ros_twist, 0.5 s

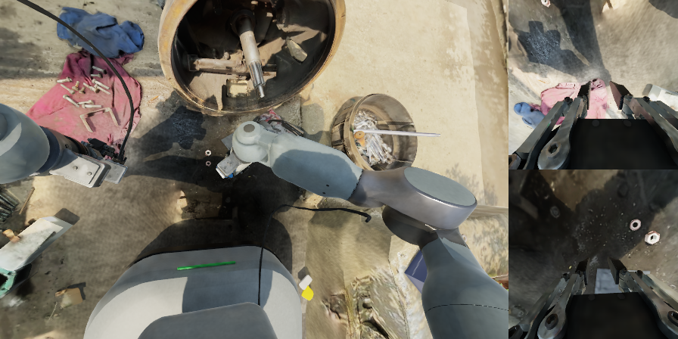R 332 -95 25, -14 3 -99, 75 65 -9, 36. L 328 250 188, 1 1 -100, -91 42 0, 35. Camera 284 1 759, 5 -24 -97, 0 -97 24

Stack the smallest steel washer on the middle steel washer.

right_twist: {linear: {x: 0.018, y: 0.171, z: -0.003}, angular: {x: -0.01, y: -0.25, z: 0.27}}
right_gripper: {position: 0.036}
left_twist: {linear: {x: 0.000, y: 0.000, z: 0.000}, angular: {x: 0.00, y: 0.00, z: 0.00}}
left_gripper: {position: 0.036}
